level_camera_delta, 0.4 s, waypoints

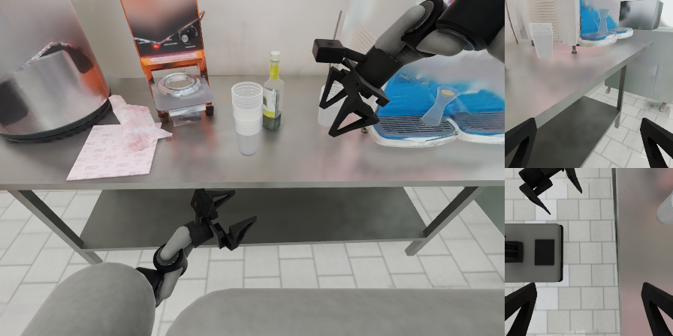R 150 276 403, -50 87 0, 1 0 100, 89. L -26 488 342, 82 0 58, 58 0 -82, 89. Base. Camera 575, 0 72 69, 100 0 0

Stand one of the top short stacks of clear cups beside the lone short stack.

R500500500500500500500 L500500500500500500501 B519507500
